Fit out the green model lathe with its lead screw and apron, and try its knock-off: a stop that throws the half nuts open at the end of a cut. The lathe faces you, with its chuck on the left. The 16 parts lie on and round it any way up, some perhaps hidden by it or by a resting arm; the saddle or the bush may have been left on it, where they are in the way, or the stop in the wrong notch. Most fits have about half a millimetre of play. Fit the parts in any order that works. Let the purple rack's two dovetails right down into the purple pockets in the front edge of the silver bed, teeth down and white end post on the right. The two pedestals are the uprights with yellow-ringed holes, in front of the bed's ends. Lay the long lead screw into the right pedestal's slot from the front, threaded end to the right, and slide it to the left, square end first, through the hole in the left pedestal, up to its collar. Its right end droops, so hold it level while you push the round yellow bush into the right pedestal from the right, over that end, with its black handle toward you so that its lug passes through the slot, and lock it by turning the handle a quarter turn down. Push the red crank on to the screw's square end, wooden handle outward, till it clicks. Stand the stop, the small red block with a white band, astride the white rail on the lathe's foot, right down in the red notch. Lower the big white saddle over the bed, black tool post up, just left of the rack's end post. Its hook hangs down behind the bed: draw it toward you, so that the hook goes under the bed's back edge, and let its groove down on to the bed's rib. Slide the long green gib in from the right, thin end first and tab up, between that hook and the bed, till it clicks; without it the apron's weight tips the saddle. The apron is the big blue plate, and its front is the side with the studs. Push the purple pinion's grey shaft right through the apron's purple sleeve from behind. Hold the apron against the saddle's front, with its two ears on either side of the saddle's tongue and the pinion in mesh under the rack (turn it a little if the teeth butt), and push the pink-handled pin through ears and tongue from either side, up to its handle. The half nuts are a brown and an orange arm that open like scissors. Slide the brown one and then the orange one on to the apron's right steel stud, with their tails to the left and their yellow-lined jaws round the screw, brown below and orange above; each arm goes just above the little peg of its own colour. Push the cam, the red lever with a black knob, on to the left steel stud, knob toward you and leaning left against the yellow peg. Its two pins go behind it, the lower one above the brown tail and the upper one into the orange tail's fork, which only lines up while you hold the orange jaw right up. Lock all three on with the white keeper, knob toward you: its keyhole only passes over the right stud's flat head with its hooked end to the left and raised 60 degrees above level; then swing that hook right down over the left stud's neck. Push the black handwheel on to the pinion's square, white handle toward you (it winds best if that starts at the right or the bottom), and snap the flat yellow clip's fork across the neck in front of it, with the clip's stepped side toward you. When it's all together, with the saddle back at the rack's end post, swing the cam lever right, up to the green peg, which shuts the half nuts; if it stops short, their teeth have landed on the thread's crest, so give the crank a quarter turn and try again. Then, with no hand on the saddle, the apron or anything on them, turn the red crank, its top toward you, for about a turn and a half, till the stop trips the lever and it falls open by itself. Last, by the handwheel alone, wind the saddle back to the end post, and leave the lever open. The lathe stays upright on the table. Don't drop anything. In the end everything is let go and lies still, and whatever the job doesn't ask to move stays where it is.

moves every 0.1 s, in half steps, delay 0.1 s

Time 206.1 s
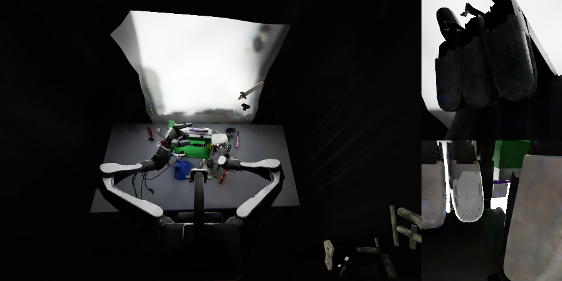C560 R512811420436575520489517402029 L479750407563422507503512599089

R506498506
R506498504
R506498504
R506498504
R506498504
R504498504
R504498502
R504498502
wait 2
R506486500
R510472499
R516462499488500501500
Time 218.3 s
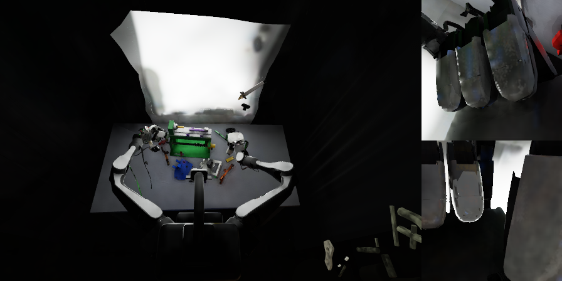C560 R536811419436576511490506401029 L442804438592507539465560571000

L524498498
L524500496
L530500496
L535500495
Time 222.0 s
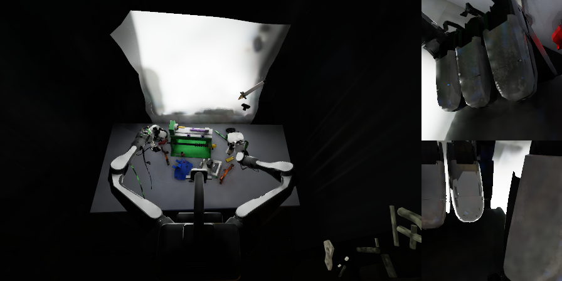C560 R536811419436576511490506401029 L444804437591513540460559571000

L546494498501506490500
L544494497501506490500
L542494499501504490500
L540494499503504490500
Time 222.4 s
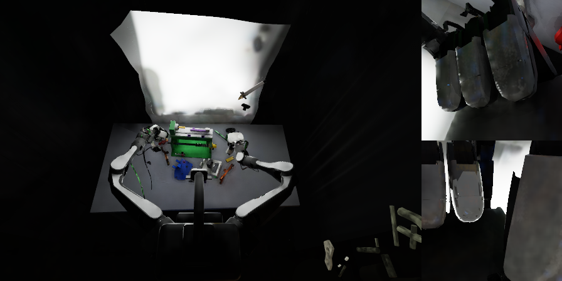C560 R536811419436576511490506401029 L444804437591512539461559571000

L540494499503504492500
L540494499501504492500
L540494499501504492500
L540494499501504490500
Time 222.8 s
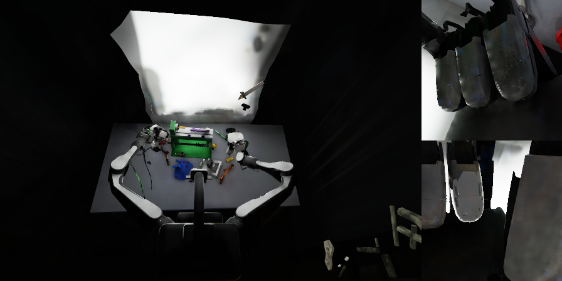C560 R536811419436576511490506401029 L444804437591512539461559571000

L540494499501504490500
L540494499503504492500
L538494499503504492500
L538494499501504492500
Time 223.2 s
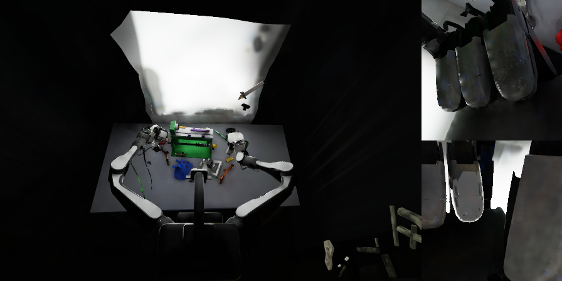C560 R536811419436576511490506401029 L445804437591512539461559571000

L538494499501504492500
L538494499501504492500
L538494499501504492500
L538494499501502492500
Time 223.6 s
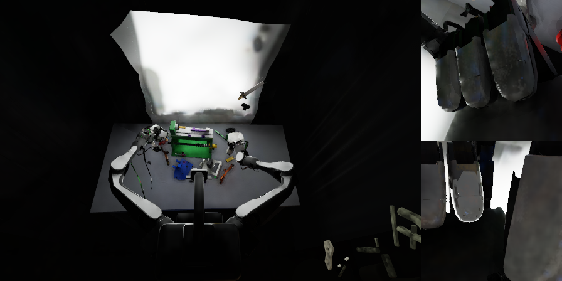C560 R536811419436576511490506401029 L445804437591512539461559571000

L538494499501502490500
L536494499503504492500
L536494499503504492500
L536494499503504492500
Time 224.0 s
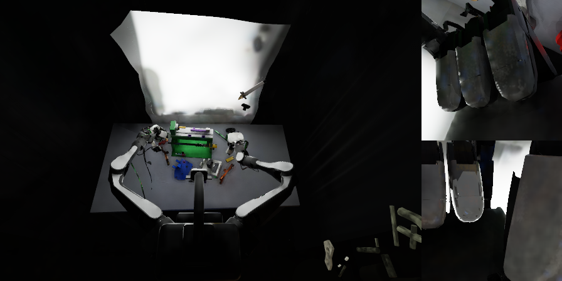C560 R536811419436576511490506401029 L445804437591512540461559571000

L536494499503504492500
L536494499503504492500
L542494501503504492500
L546492502503504490500
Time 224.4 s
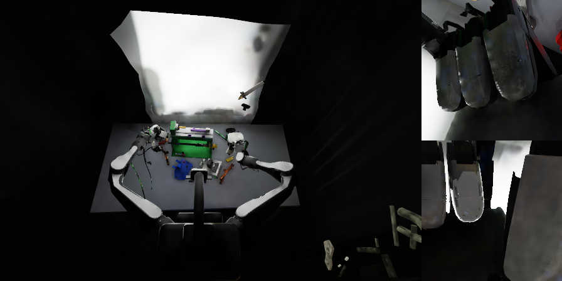C560 R536811419436576511490506401029 L445804437591512540461559571000

L550492502503506490500
L552494500501506492500
L556492502501504492500
L558492503503504490500
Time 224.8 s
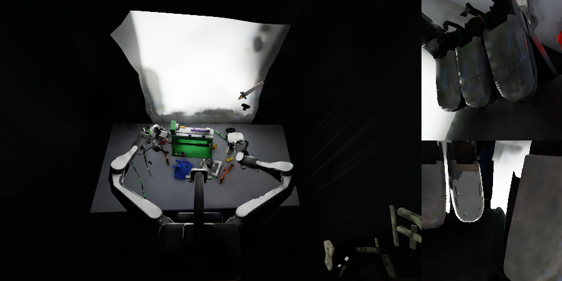C560 R536811419436576511490506401029 L445804438591513540460559570000

L556492498503506490500
L552494498503506490500
L550494498503506490500
L548494498501506490500
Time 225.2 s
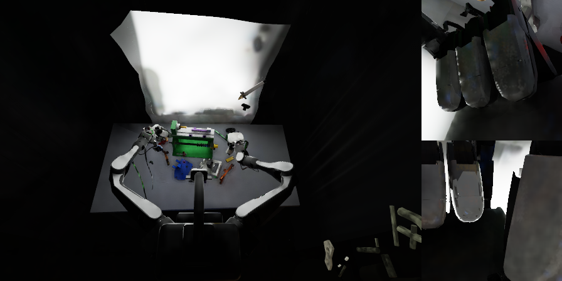C560 R536811419436576511490506401029 L446804438590513541460559570000

L548494496501506490500
L548494498503506490500
L548494498503506490500
L546494496503506490500
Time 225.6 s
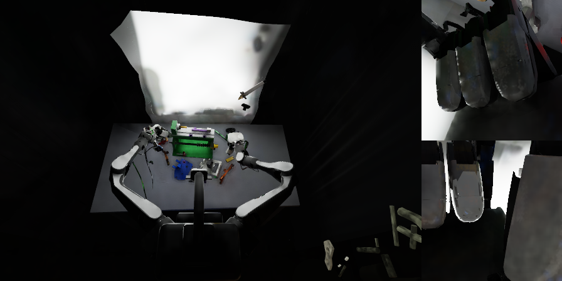C560 R536811419436576511490506401029 L447804438590513541460559570000

L546494496501506490500
L546494496501506490500
L546494498503506492500
L544494497503506492500
